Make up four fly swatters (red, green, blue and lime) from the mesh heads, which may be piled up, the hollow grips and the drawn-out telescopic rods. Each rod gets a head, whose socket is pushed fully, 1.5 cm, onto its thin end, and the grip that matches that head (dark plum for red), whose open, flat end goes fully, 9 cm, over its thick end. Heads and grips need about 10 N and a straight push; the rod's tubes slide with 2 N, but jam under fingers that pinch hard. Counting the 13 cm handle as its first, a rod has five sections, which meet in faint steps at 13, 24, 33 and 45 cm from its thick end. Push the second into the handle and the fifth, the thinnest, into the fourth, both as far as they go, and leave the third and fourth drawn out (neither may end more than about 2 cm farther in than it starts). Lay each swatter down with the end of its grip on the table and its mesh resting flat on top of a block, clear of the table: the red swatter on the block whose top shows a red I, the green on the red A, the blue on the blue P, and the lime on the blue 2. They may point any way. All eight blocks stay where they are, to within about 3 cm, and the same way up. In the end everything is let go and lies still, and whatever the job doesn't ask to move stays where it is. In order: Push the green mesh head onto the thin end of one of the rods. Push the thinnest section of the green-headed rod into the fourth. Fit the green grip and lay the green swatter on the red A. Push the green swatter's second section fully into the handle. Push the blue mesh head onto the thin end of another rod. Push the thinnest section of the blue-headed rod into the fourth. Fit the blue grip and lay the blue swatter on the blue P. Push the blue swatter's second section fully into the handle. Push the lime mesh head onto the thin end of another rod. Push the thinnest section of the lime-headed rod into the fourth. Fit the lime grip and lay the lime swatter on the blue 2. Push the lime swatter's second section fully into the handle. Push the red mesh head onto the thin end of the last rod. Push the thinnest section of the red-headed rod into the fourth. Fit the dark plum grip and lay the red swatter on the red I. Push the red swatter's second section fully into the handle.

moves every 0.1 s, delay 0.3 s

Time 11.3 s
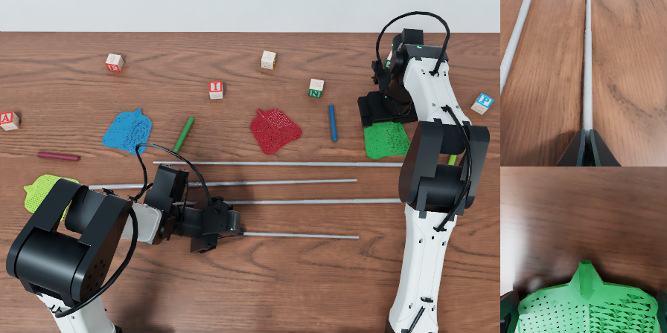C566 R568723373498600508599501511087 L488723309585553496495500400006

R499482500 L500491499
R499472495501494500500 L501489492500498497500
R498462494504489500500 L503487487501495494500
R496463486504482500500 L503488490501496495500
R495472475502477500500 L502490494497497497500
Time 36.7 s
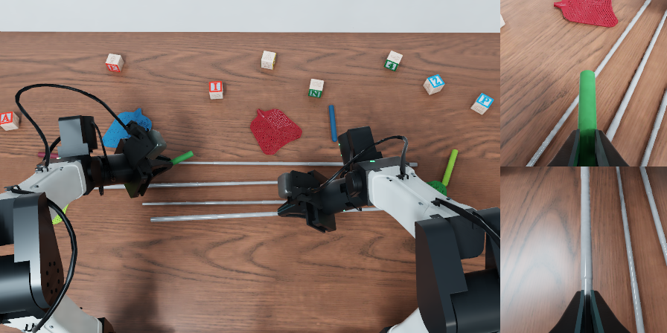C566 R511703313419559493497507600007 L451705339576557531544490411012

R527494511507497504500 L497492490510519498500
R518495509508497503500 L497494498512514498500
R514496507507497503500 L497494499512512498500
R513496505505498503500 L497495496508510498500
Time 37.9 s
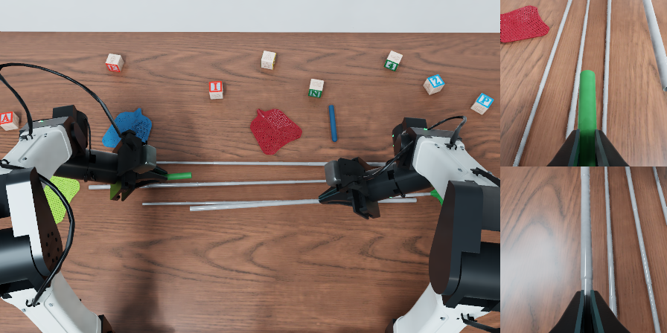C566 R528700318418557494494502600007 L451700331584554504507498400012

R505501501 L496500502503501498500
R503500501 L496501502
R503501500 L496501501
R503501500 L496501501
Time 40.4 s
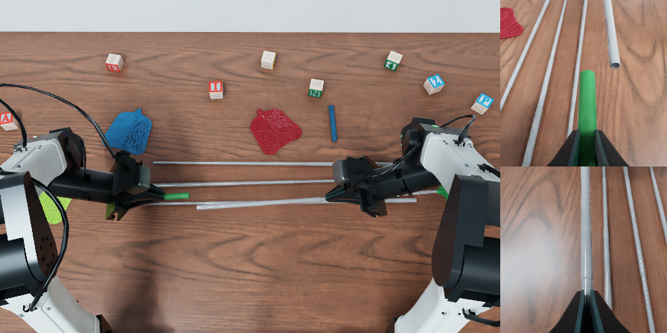C566 R530700319418557495494500600007 L451702321586551501504495400012

L500502487499501503500
L500501489500501503500
L500501490500501503500
L500501491500501503500
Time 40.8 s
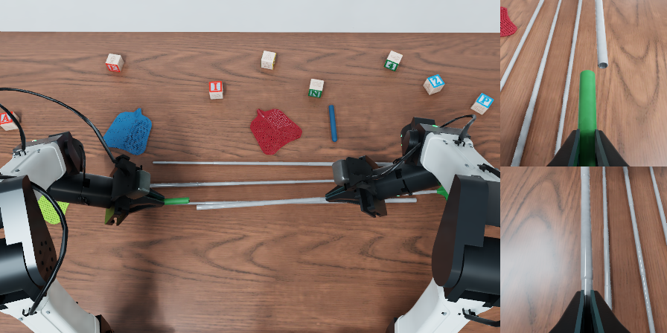C566 R530700319418557495494500600007 L451702319586551500504494400012

L500501491500501503500
L499501494
L499501496
L500501498
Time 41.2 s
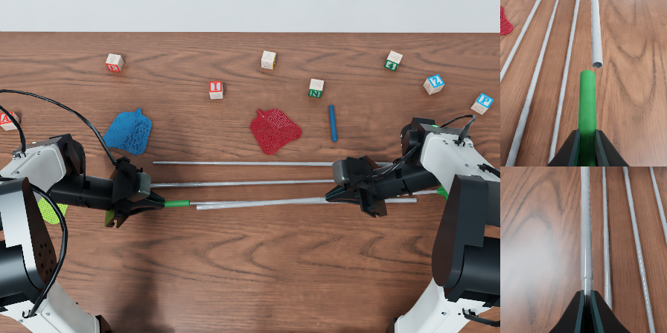C566 R530700319418557495494500600007 L451702317586552500503493400012

hold
hold
hold
hold
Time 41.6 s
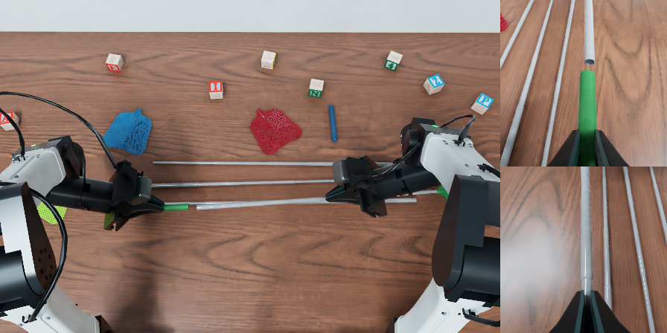C566 R530700319418557495494500600007 L451702316585553499503494400012

L503502499
L506503499500499498500
L506502498
L508501498498499497500
L510500500499499497500
L510498500499499497500
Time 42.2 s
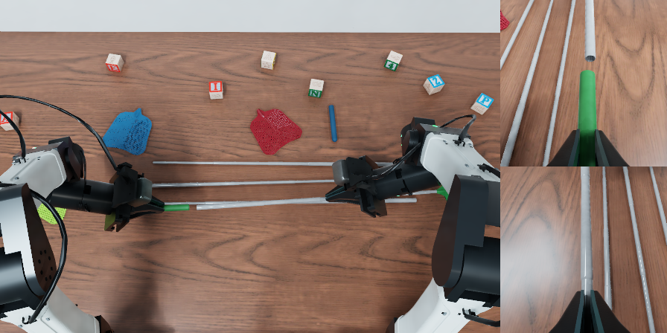C566 R530700319418557495494500600007 L451703316584554500503495400012

L511497500498500497500
L512496500499500497500
L510497501499500497500
L508496500499499497500
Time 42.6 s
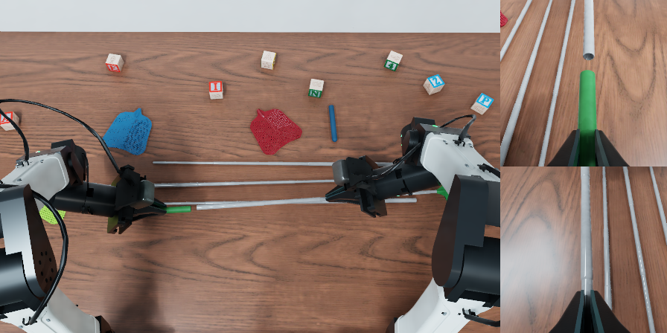C566 R530700319418557495494500600007 L452704316585553501504494400012

L507496500499499497500
L507496500499500497500
L506496500499500497500
L506497500499500497500
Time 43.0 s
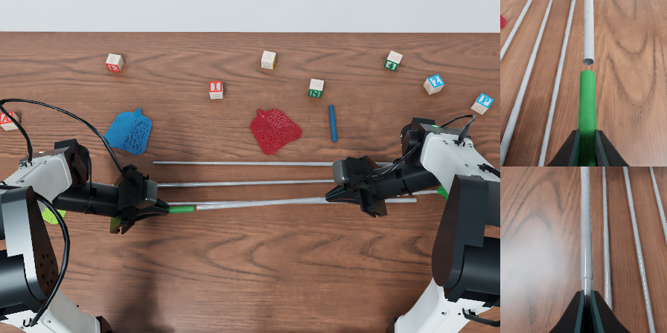C566 R530700319418557495494500600007 L453704316585553501505494400012

L505498501
L503498501
hold
hold
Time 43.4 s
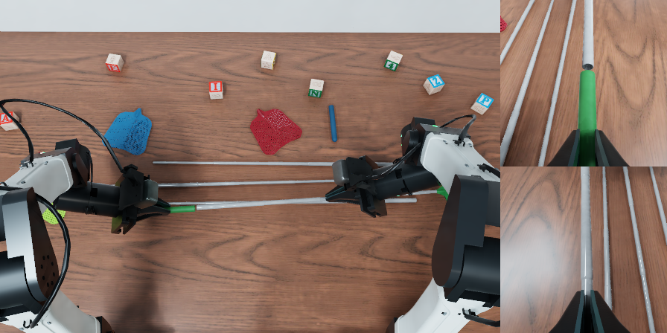C566 R530700319418557495494500600007 L454703316586552501505494400012

hold
hold
L499501501
L499501501
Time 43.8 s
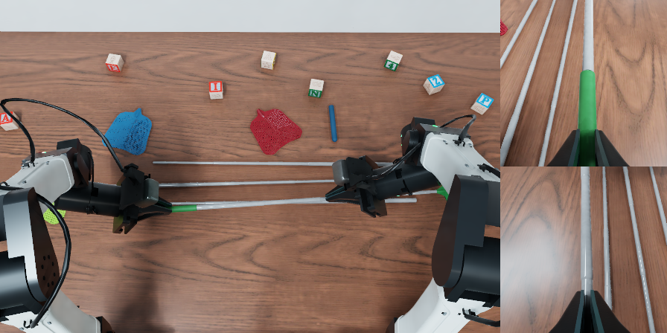C566 R530700319418557495494500600007 L454703316586551501505494400012

L499502501
L499502501
L499501501
L499501501
L499501501
L499501501
L499501501
L499501501
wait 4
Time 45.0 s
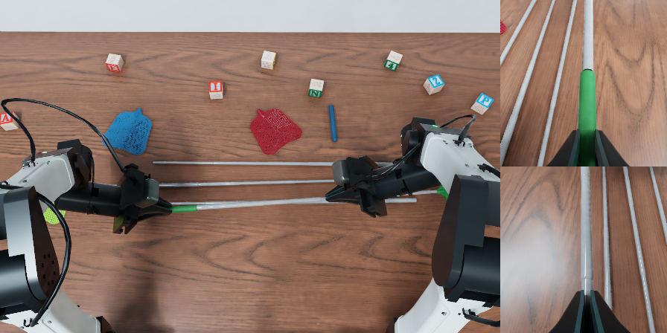C566 R530700319418557495494500600007 L454703316586551501505493400012

L502500499500502500500
L506500498500503500500
L507500498
L508500497
L511499498
R498499500 L514498498499499500500
R498499500 L527497498
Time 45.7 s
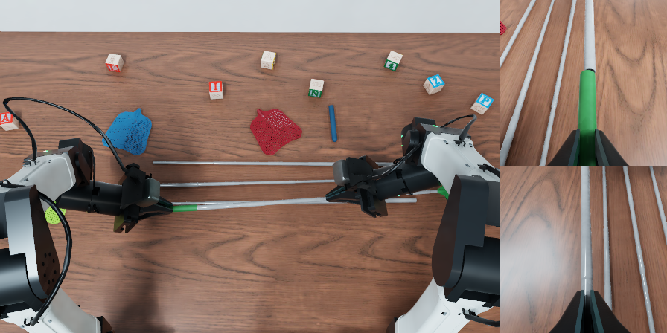C566 R531701319418557495494500600007 L455704316586551500503495400012

R498499500 L538495496497497498500
R497499499 L546493493493497497500
R497499499 L544492491490496496500
R497499499 L538493490489496496500
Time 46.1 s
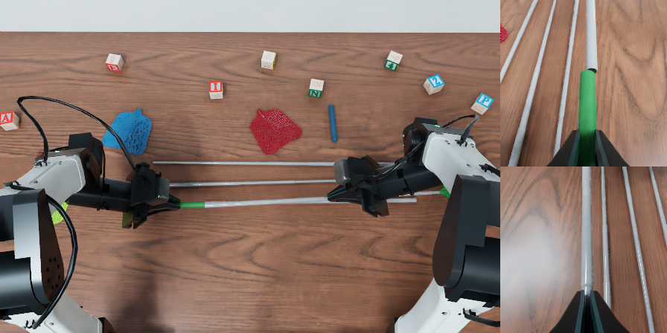C566 R531701319418557495494500600007 L461705319584553502501502400012

R498499499 L524493489489495497500
R498499499 L520494490490496497500
R498500499 L519495491493497498500
L520496491495498498500
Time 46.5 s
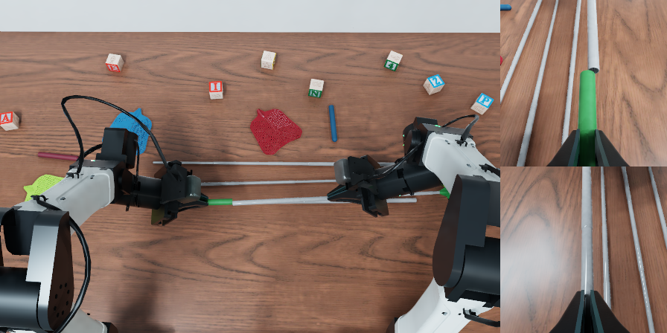C566 R531700319418557496495500600007 L473704319585553502502499400012

L516496491495498499500
L513496491495498499500
L512496491496499499500
L511497491497499499500
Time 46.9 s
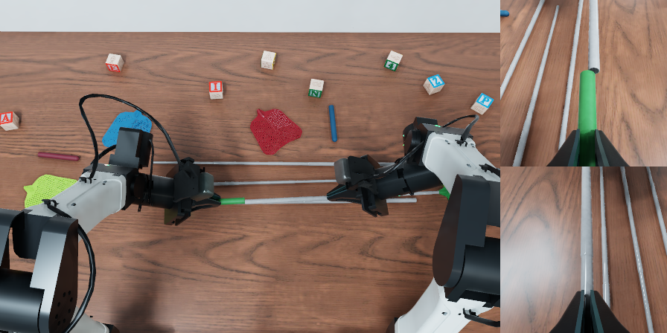C566 R531700319418556496495500600007 L479704320586551502504497400012

L510497492
L510497492
L507497492
L505497492
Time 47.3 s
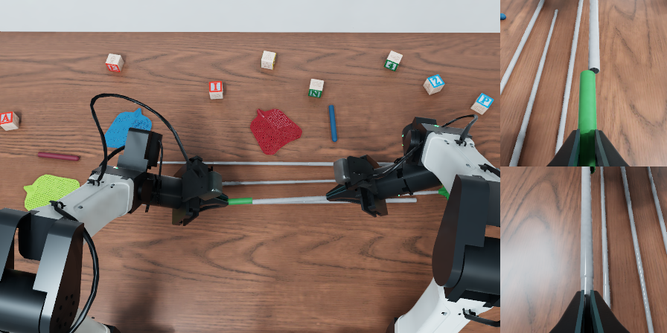C566 R531700319418556495494500600007 L482704319586551501504495400012

L502497492
L502497492
L502497492
L502497493
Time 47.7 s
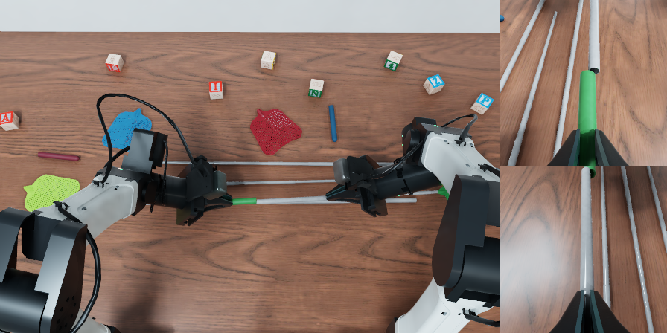C566 R531700319418556495494500600007 L483703319586551501505494400012

L502497494
L502497495
L502497496
L502498497
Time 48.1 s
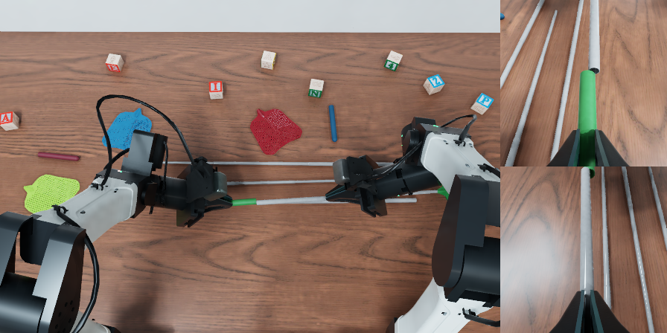C566 R530700319418556495494500600007 L483703319585552502506494400012

L502498497
L502498497
L502498498
L501498499
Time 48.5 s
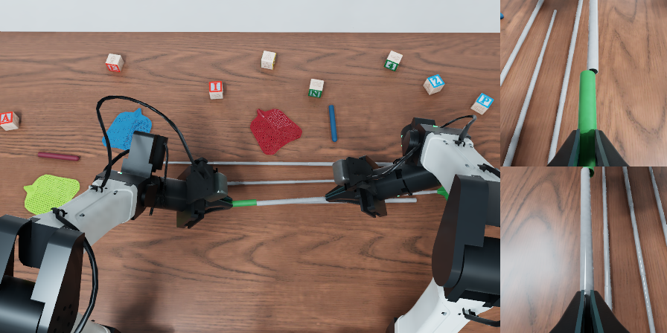C566 R530700319418556495494500600007 L483703318585552502506494400012

L501499499
L501498499
L501498499
L501498499
L501499499
L501499499
L501499499
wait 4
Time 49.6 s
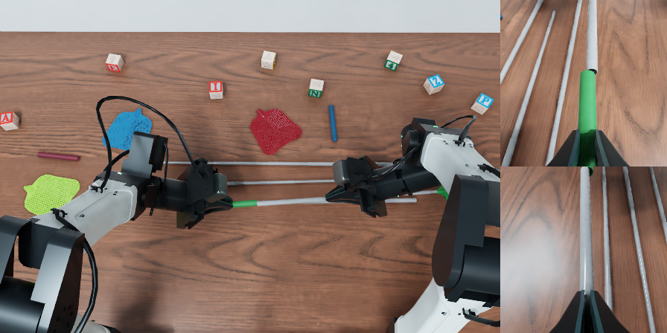C566 R530701319418557495494500600007 L483703318586551501506493400012

hold
hold
hold
L497500500
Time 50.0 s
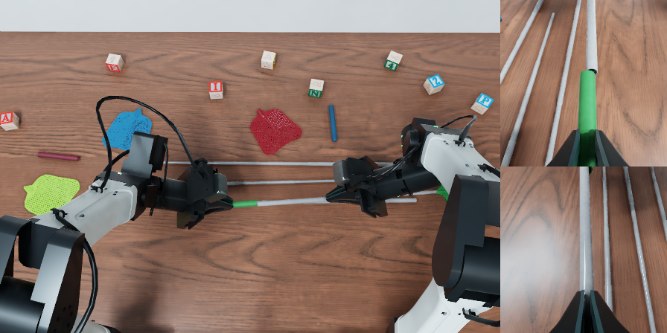C566 R531701319418557495494500600007 L484703318586551501505493400012

L494500500
L493500501
L492500503501498503500
L492499503501498504500
L493499504501497504500
L494499506502497504500
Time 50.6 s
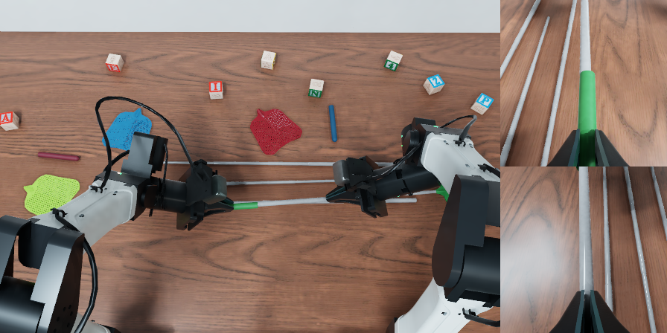C566 R531701318418557495494500600007 L484702316587549499503493400012

L497500507502497504500
L499500506502497503500
L499501506501497504500
L498501505501498504500
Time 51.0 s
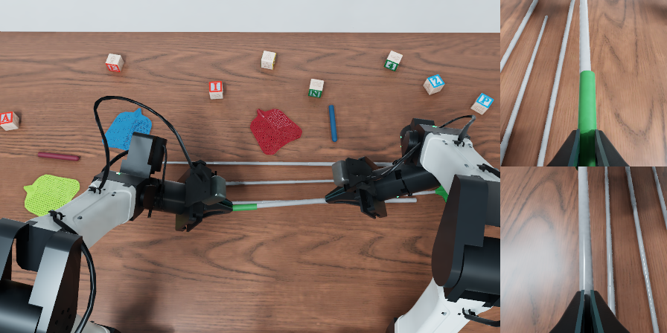C566 R530701318418557494493501600007 L484702316587550499503492400012

L498501505501498504500
L498501505501498504500
L498501505501498504500
L498501505501498504500
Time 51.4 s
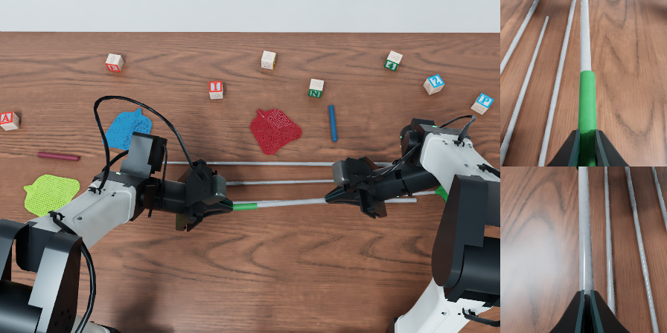C566 R530701318418556494493501600007 L484701316587550499504492400012

L498501505502498503500
L498501506501498503500
L498501505501498502500
L498501505
L498501504
L498501504
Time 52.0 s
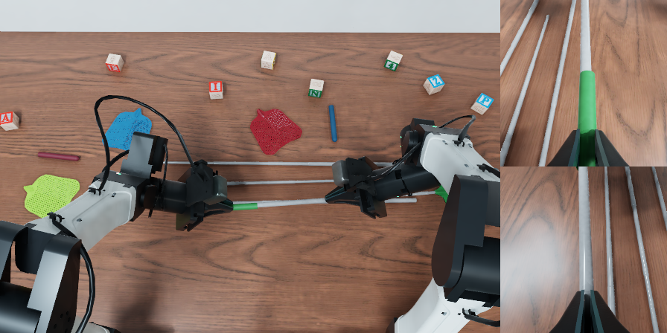C566 R530701318418556494494501600007 L484701316586551500504493400012

L498501503
L498501503
L498501502
L498501502
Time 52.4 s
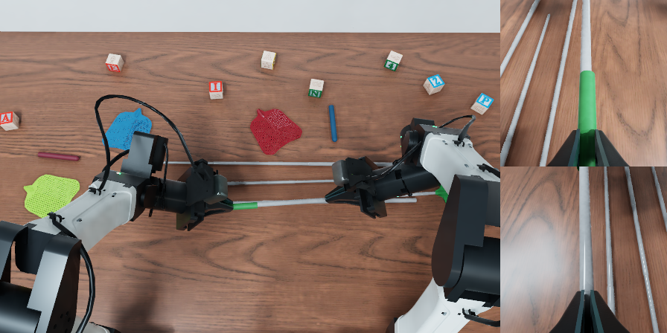C566 R530701318418556494494501600007 L484701316586551500504493400012

L498501501
L498501501
L498501501
hold
